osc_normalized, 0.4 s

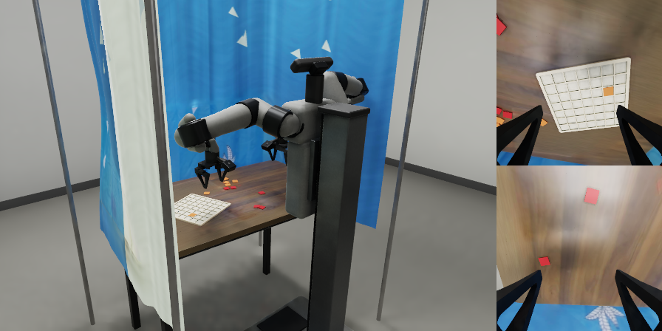R 309 -171 147, 2 1 -100, 100 3 2, 89. L 307 205 141, -1 -1 -100, -18 98 -1, 89. Camera -852 983 719, 72 -60 -34, -64 -77 0

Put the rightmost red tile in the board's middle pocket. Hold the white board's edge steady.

[0.000, 0.000, 0.000, 0.000, 0.000, 0.000, -0.98, -0.097, 0.361, -0.442, 0.074, -0.189, 0.265, -0.98]
